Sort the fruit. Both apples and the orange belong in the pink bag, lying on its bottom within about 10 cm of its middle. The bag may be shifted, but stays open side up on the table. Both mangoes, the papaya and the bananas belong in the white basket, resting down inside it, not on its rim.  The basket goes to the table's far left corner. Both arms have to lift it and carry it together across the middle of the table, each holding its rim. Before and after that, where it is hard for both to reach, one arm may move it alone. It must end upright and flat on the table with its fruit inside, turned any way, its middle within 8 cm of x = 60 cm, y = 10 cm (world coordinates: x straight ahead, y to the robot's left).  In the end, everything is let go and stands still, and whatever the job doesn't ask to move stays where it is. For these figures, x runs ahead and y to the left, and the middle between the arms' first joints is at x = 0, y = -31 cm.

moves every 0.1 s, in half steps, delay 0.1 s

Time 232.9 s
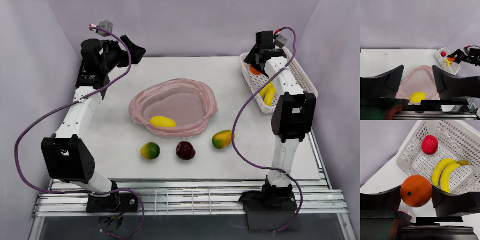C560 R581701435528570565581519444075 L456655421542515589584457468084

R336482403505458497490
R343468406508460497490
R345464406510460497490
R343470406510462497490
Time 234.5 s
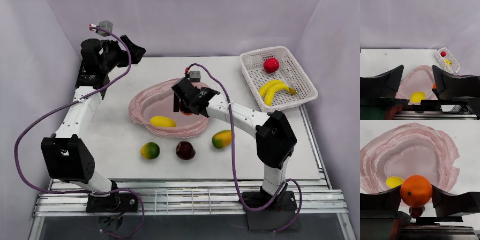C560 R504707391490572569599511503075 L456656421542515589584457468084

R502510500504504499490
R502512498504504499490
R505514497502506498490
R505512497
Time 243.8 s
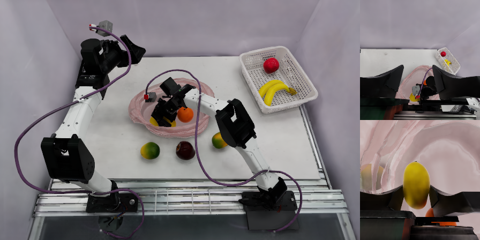C560 R474736384437577494522526594064 L456656421542515589584457468084

R498500498500498500482
R500500498500498500482
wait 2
R506464499
R512426500
R520368503500504502490
R525318505501508504490
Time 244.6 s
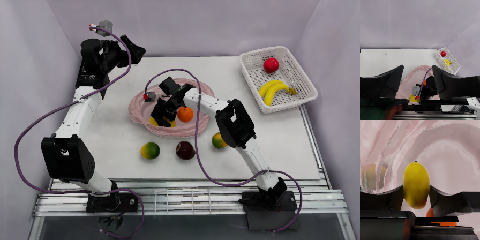C560 R474733384438578493522526594064 L456656421542515589584457468084

R558302518503516506490
R597296531503524508490
R646342554501534510490
R676392572501538510490
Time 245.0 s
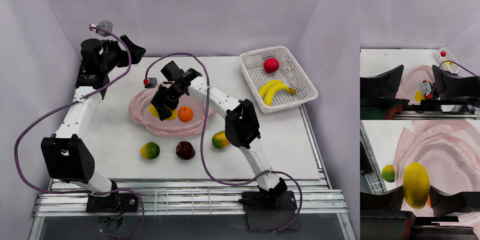C560 R479711388436576498527524593064 L456656421542515589584457468084

R685440576500540512490
R680472573500540512490
R663478575506538517490
R653468579511536520490
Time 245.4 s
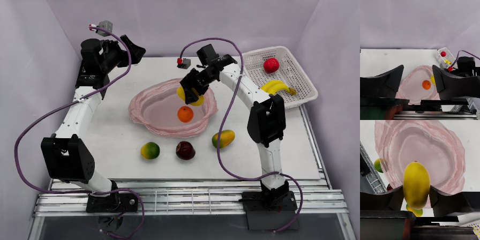C560 R509705401436576513549527583064 L456656421542515589584457468084

R650458583517538521490
R654452586521538521490
R656454584522538519490
R656454584520538517490
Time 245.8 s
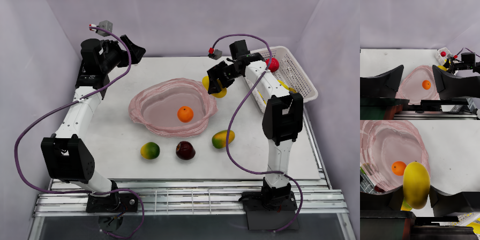C560 R535706414438572530565527571064 L456656421542515589584457468084

R654456584520538517490
R654462584518536515490
R650466587518532515490
R649474593518530513490
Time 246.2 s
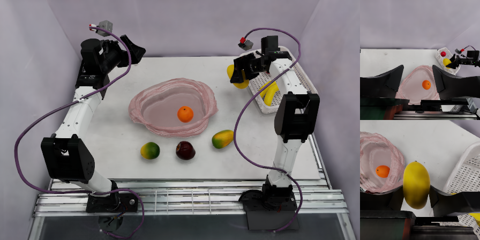C560 R562703426444567548579525556064 L456656421542515589584457468084

R636484583515526510490
R625488574511522510490
R603488562513514508490
R586492552513510508490
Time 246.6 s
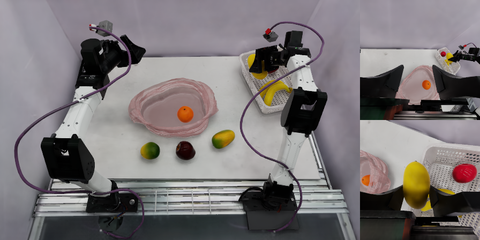C560 R587703442452561563587523544064 L456656421542515589584457468084

R558510534505506509490
R539520527501504508490
R518512517501502508490
R505502505501500506490
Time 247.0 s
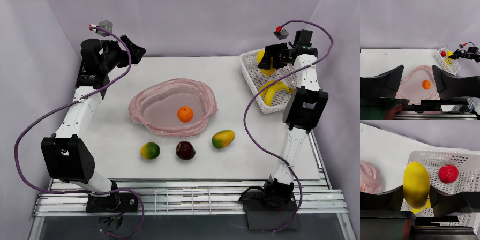C560 R595706447454560565588523541064 L456656421542515589584457468084

R502486498501498506490
R504482499503498505490
R504482499503498505490
R502484498503498505490
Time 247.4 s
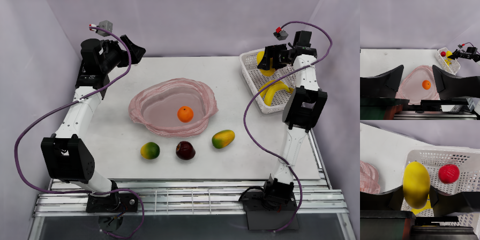C560 R595707447453560565588524540064 L456656421542515589584457468084

R504486499
R504488499
R504488499
R502492500
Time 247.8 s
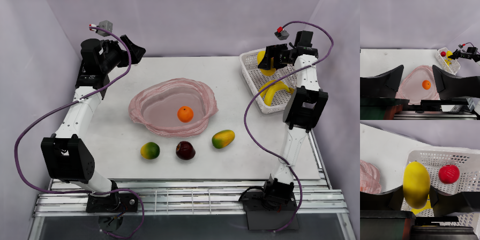C560 R595707447452559565587526541064 L456656421542515589584457468084

R498492500
R498494500
R498496500
R498496500
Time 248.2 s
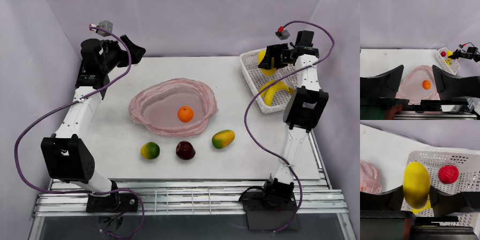C560 R595706447452558565587526541064 L456656421542515589584457468084

hold
hold
R498496500
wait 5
R495520505
R492542513500496500490
R491574521
R492606527
R488638531
R484660532494498501490
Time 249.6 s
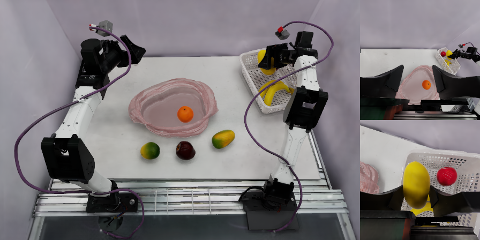C560 R596709449452557567587524542064 L456656421542515589584457468084

R484650528494498501490
R486630526
R493590519
R498562514
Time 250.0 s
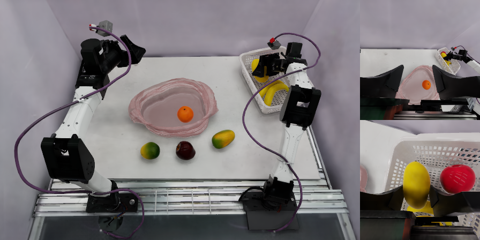C560 R593726453450558565586526543064 L456656421542515589584457468084

R499548506
R497546504
R498548500
R498548498
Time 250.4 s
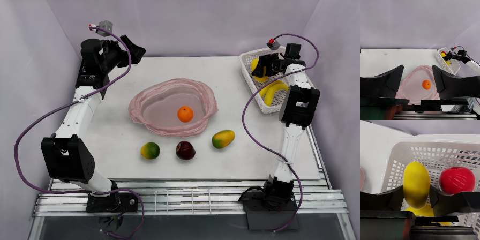C560 R593726454451556566587525543064 L456656421542515589584457468084

R496548497494502499490
R497542495494502499490
R498526498496502499514
R502506502500500500514
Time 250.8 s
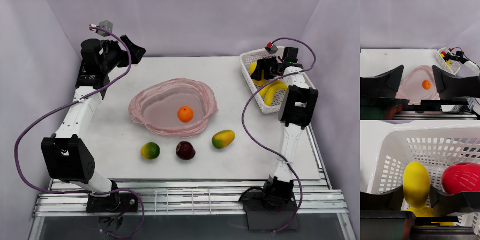C560 R592734453451559564587527542064 L456656421542515589584457468084

R505492505502500498512
R505490505
R506490503
R505490505
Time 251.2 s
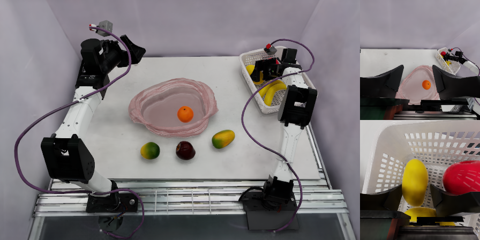C560 R592734453451559564587527542077 L456656421542515589584457468084

R505488505
R504490503
R502494500
hold
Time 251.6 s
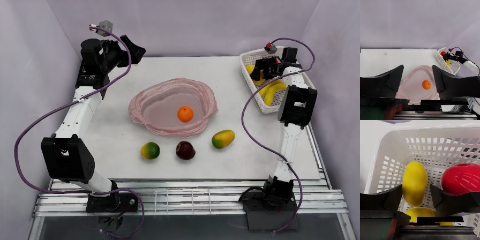C560 R593733454451558565587526542077 L456656421542515589584457468084

hold
hold
hold
hold
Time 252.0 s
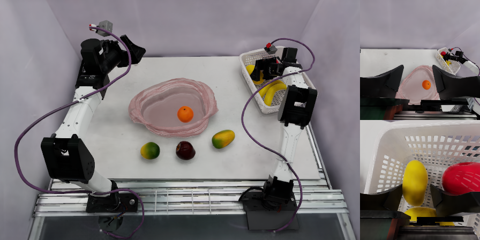C560 R592733454451559564587526542077 L456656421542515589584457468084

R516462488
R532428476
R543378451506496497500
R558328433513492496500
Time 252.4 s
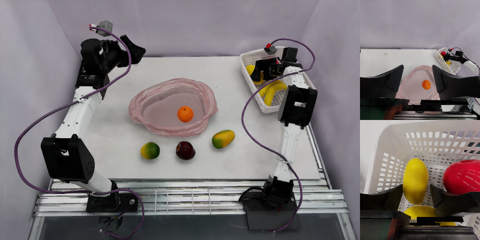C560 R593733452451561562587527542077 L456656421542515589584457468084

R516316399511484493500
R461334370505476493500
R394400346497466492500
R356458341493460491500
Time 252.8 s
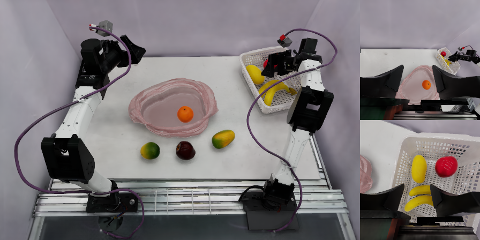C560 R599710439453561563587520545077 L456656421542515589584457468084

R342496343493456489500
R349504350496458485500
R364494358503460480507
R373484364509462479507
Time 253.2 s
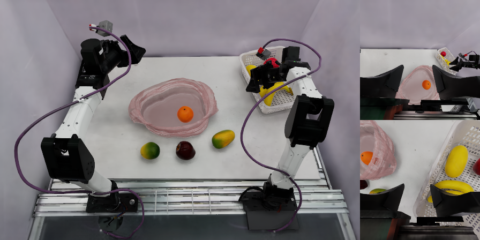C560 R571709412443568546574519564078 L456656421542515589584457468084

R377482366513462478506
R377490364513462478500
R379496366513462478500
R381500369513464480500
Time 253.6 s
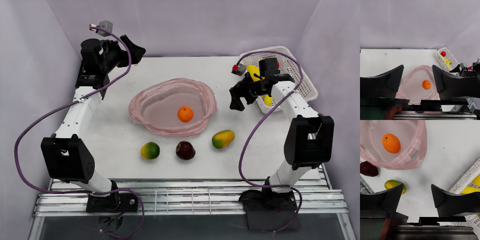C560 R552706393441572537561510578083 L456656421542515589584457468084

R383504369513466480500
R386504372513470482500
R390506376512476484500
R395508381512482485500
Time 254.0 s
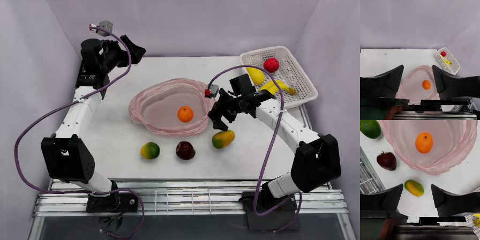C560 R528705368441577525537498593083 L456656421542515589584457468084

R407512397510490489500
R415514410509496491500
R430526436507502495500
R440538453506504497500
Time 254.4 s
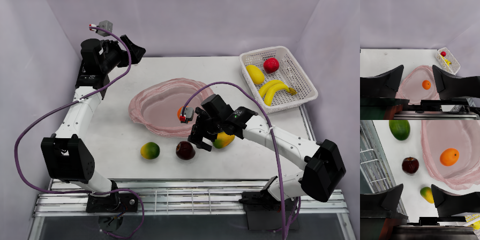C560 R511706350443579521523492597083 L456656421542515589584457468084

R460552480505508497500
R472564498503508496500
R487550508502510498500
R493532507502508502500
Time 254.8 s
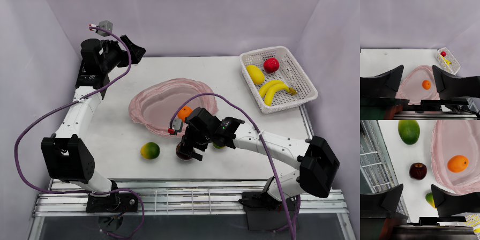C560 R506712347445581521522490597083 L456656421542515589584457468084

R497514506503508505500
R497510504501506504500
R502512500
R502512498
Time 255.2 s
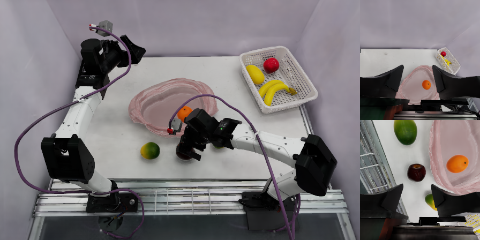C560 R505713348444580524524488596083 L456656421542515589584457468084

R502512498
R500504498
hold
hold
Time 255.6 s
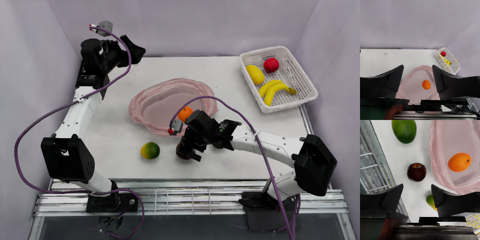C560 R505715348445580524526489596083 L456656421542515589584457468084

hold
hold
hold
R488518500506512515500
R475540503510526530500
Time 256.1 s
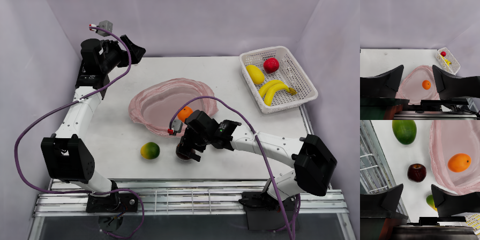C560 R505715348444579524526489596083 L456656421542515589584457468084

R475534503510524528500
R472506514509518523500
R455506536509512521500
R450542544508506515500
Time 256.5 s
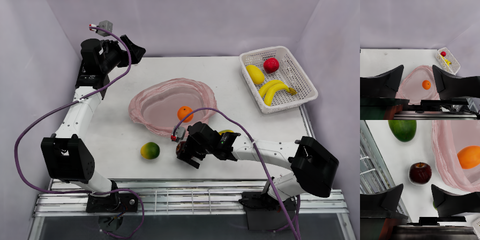C560 R503722346440573532535489593083 L456656421542515589584457468084

R454576540505504509500
R463596533
R474556527
R476514525505502509500
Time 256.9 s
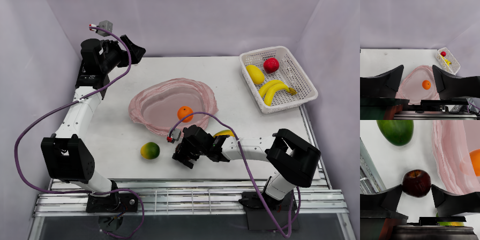C560 R499736349440574531536490593083 L456656421542515589584457468084

R481490522507502509500
R488492516505502507500
R494496513
R496498512
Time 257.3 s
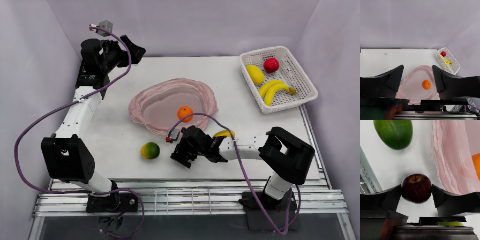C560 R497735351438571533536489593083 L456656421542515589584457468084

R499502510
R501504508
R501506508500502498470
R501506506500502498470
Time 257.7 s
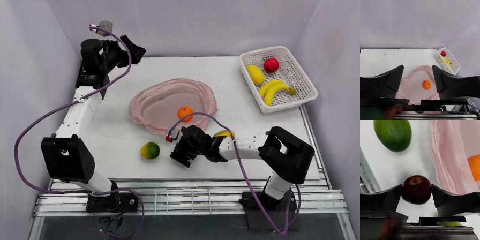C560 R496735352437570534537489592077 L456656421542515589584457468084

R499502504500500500477
R500502502498500498478
R500502500498500498479
R500502500498500498479
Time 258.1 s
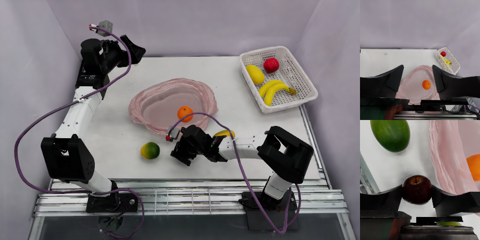C560 R496735352437570534537488592075 L456656421542515589584457468084

hold
R502502498
R502502498
R503502496
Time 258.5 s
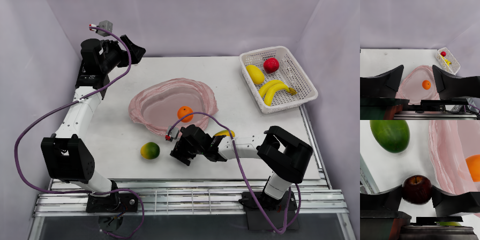C560 R496735352437570534537488592075 L456656421542515589584457468084

R502502498
R503502496
R502502498
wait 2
R502502498
hold
R511466493
R520430489
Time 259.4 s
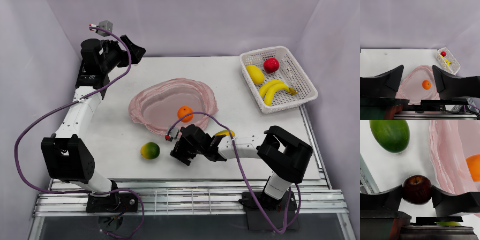C560 R496735352438570534537489592075 L456656421542515589584457468084

R533374480
R533322480503500506490
R518296504505498509490
R513306524503498505490
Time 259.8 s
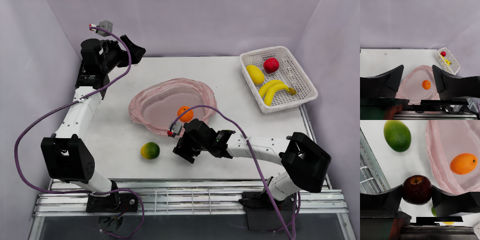C560 R500713351437569535538488592075 L456656421542515589584457468084

R482380570
R458448603495494491490
R433506624491492489490
R422524631493490491490
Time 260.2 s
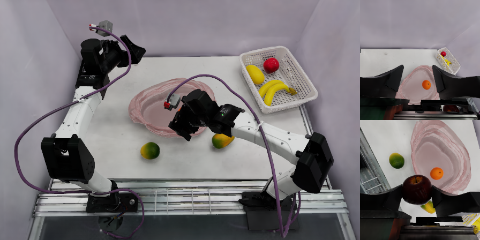C560 R495697368439570537542488590075 L456656421542515589584457468084

R419508618498488500490
R416484610505486507490
R427490591507488509490
R437506574505488509490
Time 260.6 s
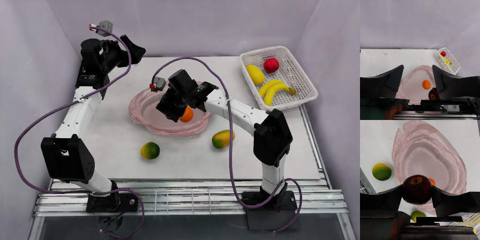C560 R485701386441573535540489591075 L456656421542515589584457468084

R455528546503490506490
R466536528501490504490
R476516513503492506490
R474492511507492511490
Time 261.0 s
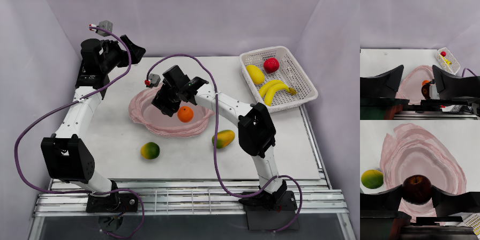C560 R481710393443575532539491592075 L456656421542515589584457468084

R476474511510492514490
R476472511510494514490
R479474509511494512490
R479474509509494511490
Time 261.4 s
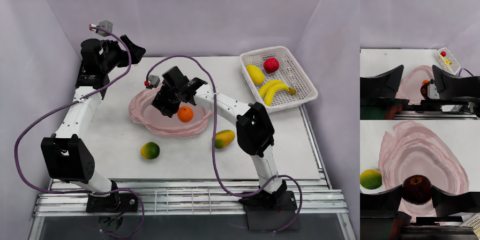C560 R480710393442575532538491592075 L456656421542515589584457468084

R481478507509494509490
R485480504507496509490
R492484503505498505490
R496490499
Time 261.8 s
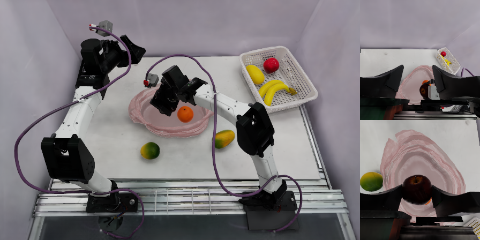C560 R478708394438571533537489592075 L456656421542515589584457468084

R501494496
R503496496
R503496496
R503496496
R503496496
R503496496
R503496496
R503496496
R503496496
R503498496
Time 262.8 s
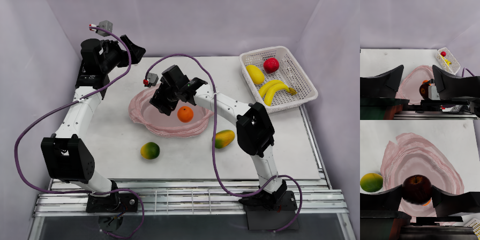C560 R478707395437570533537489592075 L456656421542515589584457468084

hold
R502504498
R502506498
R502508498
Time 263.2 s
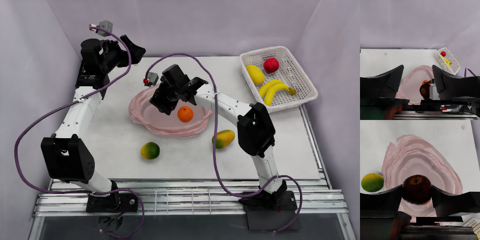C560 R478706395437570534537488592075 L456656421542515589584457468084

R502508498
R502530500498506500490
R500554500498510500490
R493580505500510500490
R484586514501508504490
R473586523505506507490
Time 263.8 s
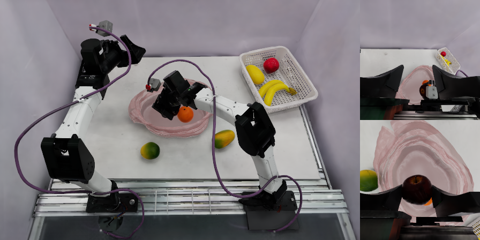C560 R480716393441573533539490592075 L456656421542515589584457468084

R470596528505504507490
R472606525503504505490
R475608519
R480578515
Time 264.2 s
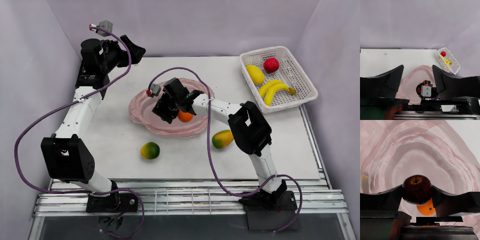C560 R479726395440572535540488591075 L456656421542515589584457468084

R480548513
R482528512
R485522510
R489526507
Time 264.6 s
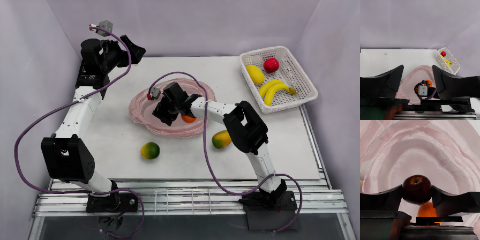C560 R477730396439571536540488591075 L456656421542515589584457468084

R492528503
R496522501
R498510500
R498500502500500502514
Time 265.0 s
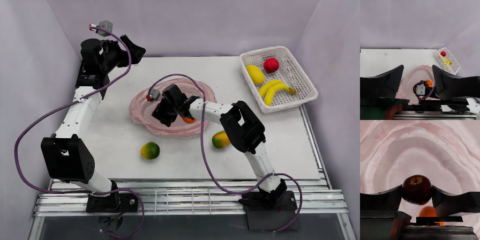C560 R476734396440571536541489591075 L456656421542515589584457468084

R498496502500500502510
R500498502500498500509
hold
hold
